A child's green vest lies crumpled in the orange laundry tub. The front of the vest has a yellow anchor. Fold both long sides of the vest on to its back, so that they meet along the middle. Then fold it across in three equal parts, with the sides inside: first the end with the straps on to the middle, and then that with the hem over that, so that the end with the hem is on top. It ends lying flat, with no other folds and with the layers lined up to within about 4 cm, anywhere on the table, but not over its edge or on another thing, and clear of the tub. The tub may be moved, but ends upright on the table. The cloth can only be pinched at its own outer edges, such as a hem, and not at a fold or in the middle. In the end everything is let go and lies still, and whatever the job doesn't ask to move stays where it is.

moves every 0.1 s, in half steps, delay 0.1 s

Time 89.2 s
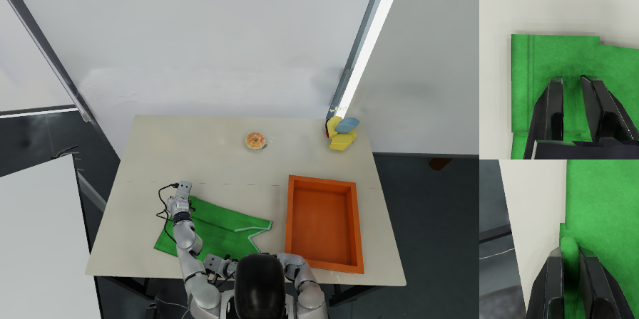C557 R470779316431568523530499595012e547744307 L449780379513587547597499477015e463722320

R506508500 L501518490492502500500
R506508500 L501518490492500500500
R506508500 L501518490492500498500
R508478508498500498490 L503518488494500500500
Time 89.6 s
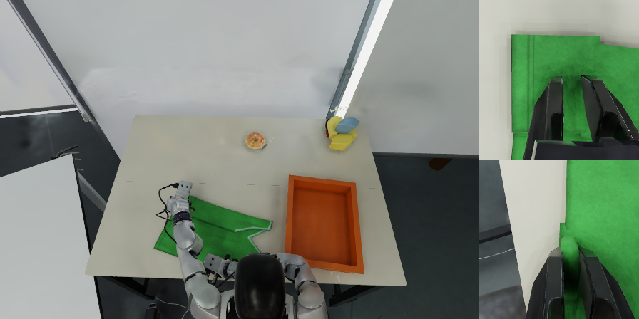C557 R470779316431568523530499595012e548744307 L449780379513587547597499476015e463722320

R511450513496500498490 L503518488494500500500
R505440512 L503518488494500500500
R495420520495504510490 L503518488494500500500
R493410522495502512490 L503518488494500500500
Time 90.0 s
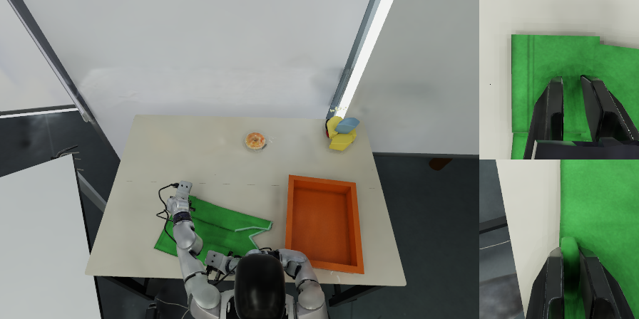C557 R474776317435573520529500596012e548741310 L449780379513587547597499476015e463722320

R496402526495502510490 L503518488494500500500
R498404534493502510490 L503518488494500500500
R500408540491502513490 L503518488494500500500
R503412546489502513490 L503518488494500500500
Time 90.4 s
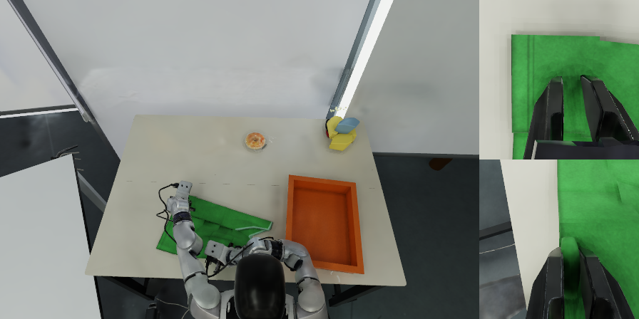C557 R474762321433572518529503596012e548734314 L449780379513587547597499476015e463722320

R508430560485502513490 L503518488494500500500
R510446570481502515490e515466513 L503518488494500500500
R513456577481504515490e515470509 L503518488494500500500
R511484578483506517490 L503518488494500500500
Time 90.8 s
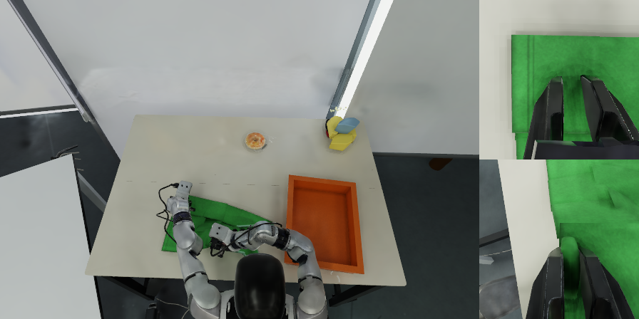C557 R478755330431572509528516595012e551727317 L449780379513587547597499476015e463722320

R510512576483504515490 L503518488494500500500
R506526570483504517490 L503518488494500500500
R508540564491504513490 L503518488494500500500
R506546560497504510490 L503518488494500500500
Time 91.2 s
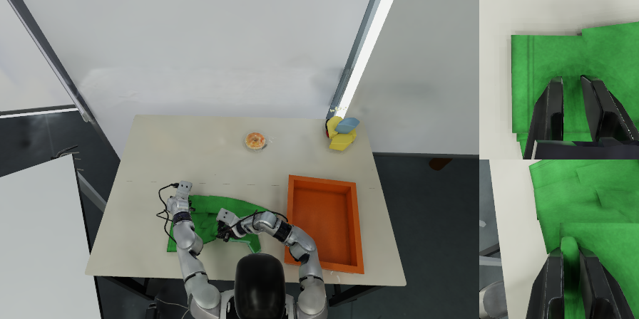C557 R481760340428569499529532590012e552726317 L449780379512587547597499476015e463722320

R503552556501502510490 L503518486494500498500
R505556554504502508490 L497494484494500494500
R505530544508502506490 L501492480500500496500
R504532540510500503490 L499472476508500498500e398510440
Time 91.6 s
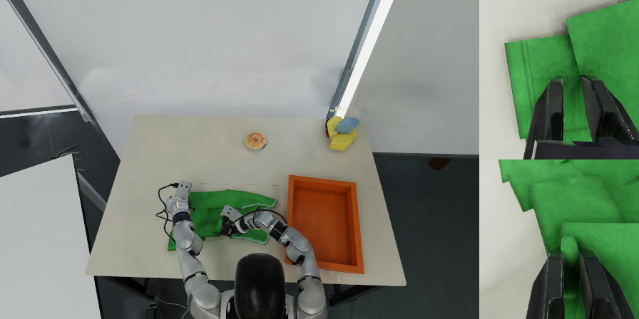C557 R483772347426567496529538588012e548729317 L448779378513587547597499476015e461722319

R500526532510500503490 L517460485512504495500
R500516530510500503490 L527438486517508491522
R497498520510500505490 L529418490527512486522
R497492514508500504490 L523418491527510488511
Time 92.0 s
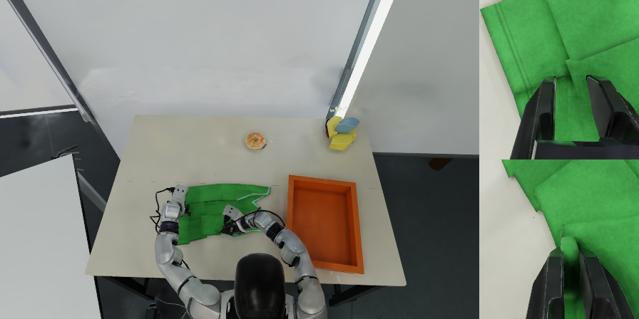C557 R483778350425566497530537588012e545730316 L446775372513585550597500476030e446723309

R495488510508498504526 L539418490529516488500
R495486510508498502526 L545418483529520486500
R495482510508498502519 L533436490523516491500
R496482508506500502500 L526452506517510491500
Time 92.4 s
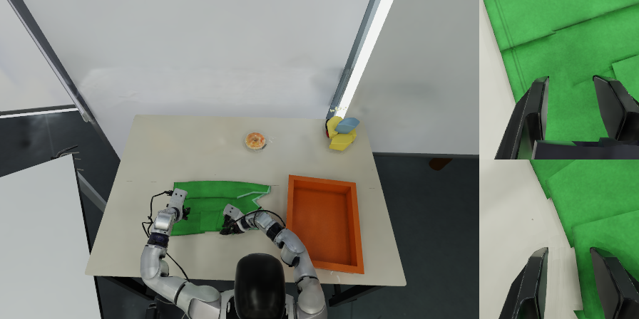C557 R484777351425566498529537588034e545730316 L449766367521579558595499468036e438721299

R510456503506498504500 L513468513512502495500
R524432501506498504500 L501476510508498498500
R522428495504496506500 L499476510508498498500
R519428487504496508500 L498478508508498498500
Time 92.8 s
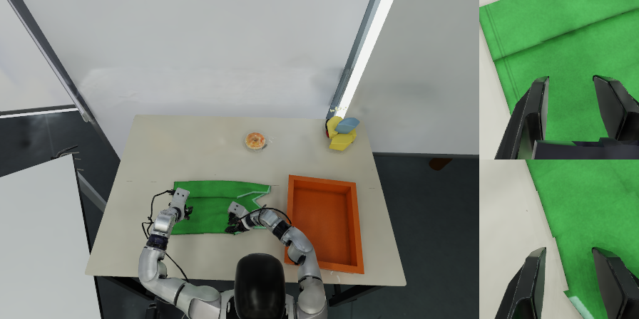C557 R489773352427568500532534588036e552728317 L452763368524576561594498466036e437721298

R529426490506498508500 L500482506506500498500
R542420496508502508500 L500488504
R519440491504500508500 L498494502
R526450494508504508500 L518498499504502498500
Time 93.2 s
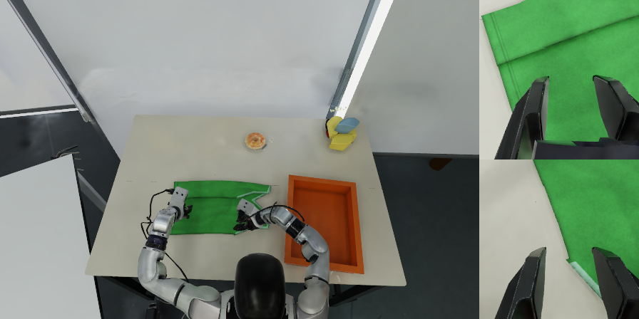C557 R498764351427569502533532589036e562725316 L452761368524574562594498466036e437720297

R544454501512510505500 L536500494
R560448502516512505500 L554502491504506498500
R530454498512506507500 L544504491502506498500
R532456500512508507500e537502478 L551508489504506496500
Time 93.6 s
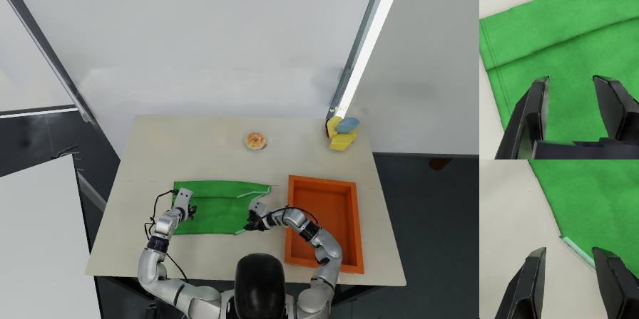C557 R508760350429569510540528587036e572723312 L457761368526572564593498464036e437722297

R546456505514512505500e542502469 L563508486504506496500
R567450508518516503500 L583506485506510494500
R541454508518510505500 L559502488504506496500
R538456506516510507500 L557506487504506498500
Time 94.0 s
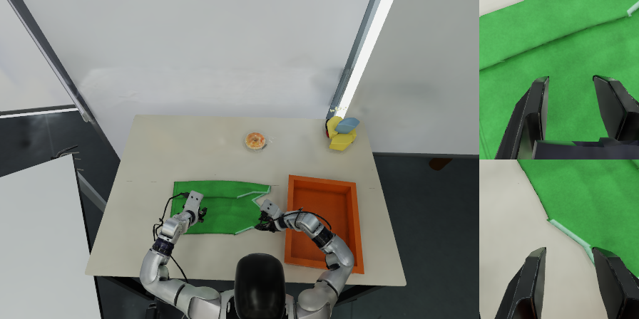C557 R519756350431570519547523585036e580723307 L467762366530570565592498461036e438725297

R549456507518512505500 L565508484504508498500
R567452510520516503500 L581510481506510496500
R539456508518510505500 L555506487504506498500
R539456508518510507500 L557506487504506496500
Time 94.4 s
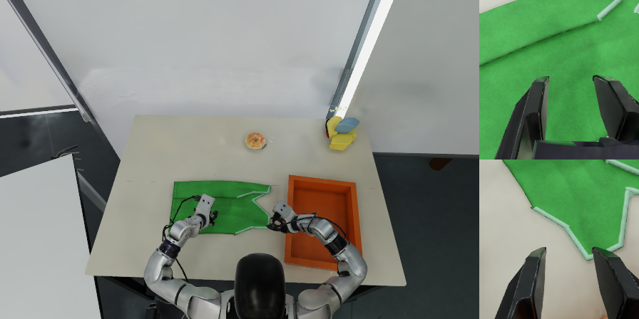C557 R530753349435570529555517582036e587721300 L478763364533567566590498457036e440730298

R551454509518512505500 L565510484504508498500
R569452510520516503500 L583510479506510496500
R539456510518510505500 L557508485504508498500
R541456510520510505500 L559506484504508498500e527530510
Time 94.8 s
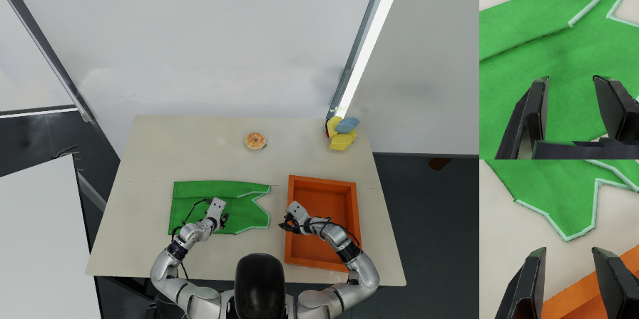C557 R541750349439569539562512577036e592717292 L489764362536564567589497454036e443734300

R553452511520512505500 L567508484504508498500e533534514
R571452510522516503500 L581508481506510498500
R541454512520508505500 L551506489504506500500
R535454514520508503500 L557508487506508500500
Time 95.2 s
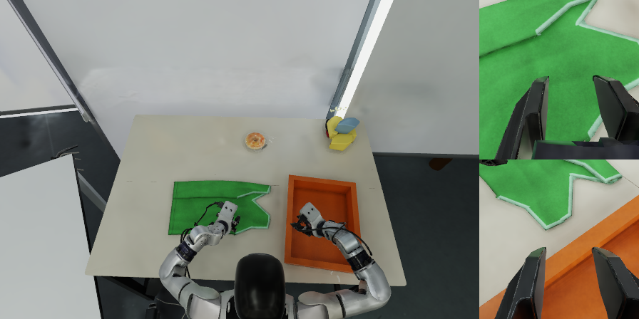C557 R553747349443567548569507572036e595713284 L500765359541562567587496451036e448739302

R541454516520508503500 L569508484506508500500
R555456511520512501500 L585508479508510498500
R533460514518506503500 L585508479508510498500
R509462516516502503500e502498492 L579508481508510498500
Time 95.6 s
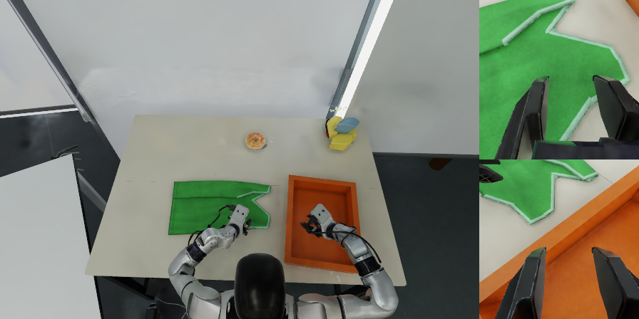C557 R561744349447565554573503568036e596709278 L512766357544559567585496448036e454744304

R497468514512498503500 L569508484508510500500
R503476510508500500500 L557508487506508500500
R505480510508500500500 L537506488504506502500
R503480510508500500500 L533504488502506500500
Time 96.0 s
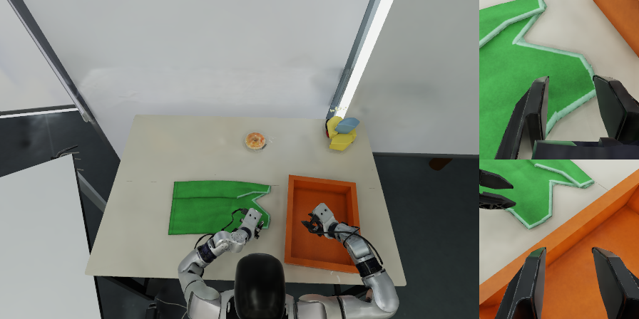C557 R561742349446563556573503568036e596709277 L522767355548556568583497444036e461747306

R500482508508500500500 L533504488502506500500
R500490504 L535502490504506500500
R502494502 L531502490504506500500
L527502490504506500500
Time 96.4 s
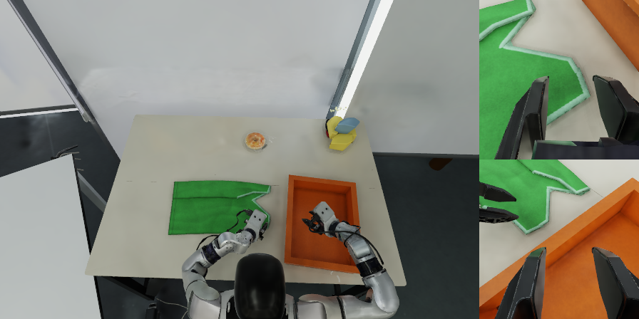C557 R561740350446561558573501568036e596709277 L526768354548555568582498443036e464747306

L527500488
L529500488502506498500
L529500488
L525500488
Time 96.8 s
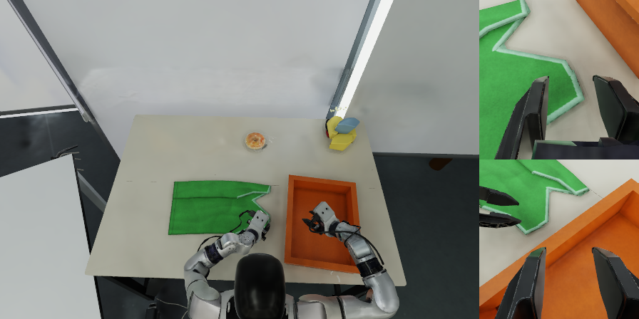C557 R561739350446561558573500568036e596708277 L528768354549555568582498443036e465748307

L517498491
L514498491
L514498491
L514498491
L514498491
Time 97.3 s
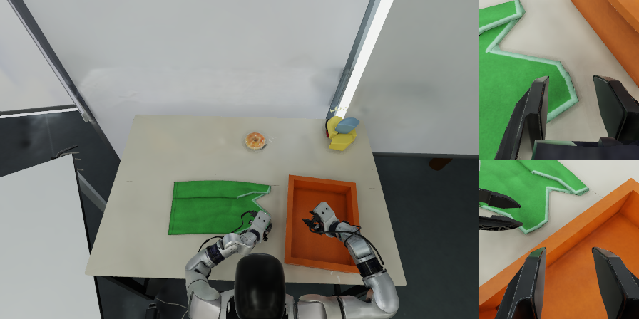C557 R561739350446561558573500568036e596708277 L530768354549555568582498442036e466748307

L510498493
L508498496
L506498498
hold
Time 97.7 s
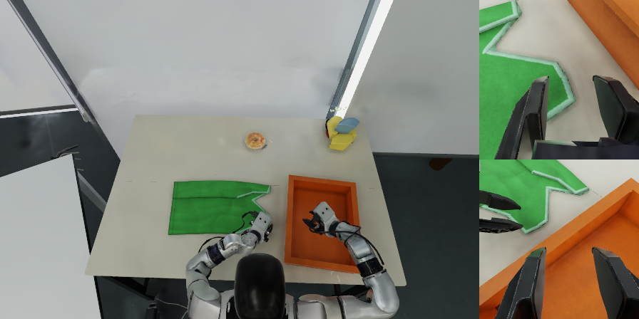C557 R561739350446561558573500568036e596708277 L531768353550554567581498441036e467748307

hold
hold
hold
R472506500498492498500 L470490506498496502478
R444510501498486498500 L443482511496494504478
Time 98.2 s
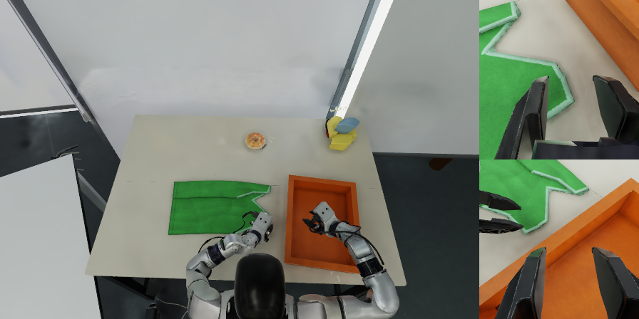C557 R561739351445560558573500568036e596709278 L531768353550554568581499441031e466748307

R446518497496486496500 L444482509494494502489
R448528493492486492500 L442482507492494500500
R442528495492484492500 L434480510492492502500
R430528496494482494500 L423478513490492503500
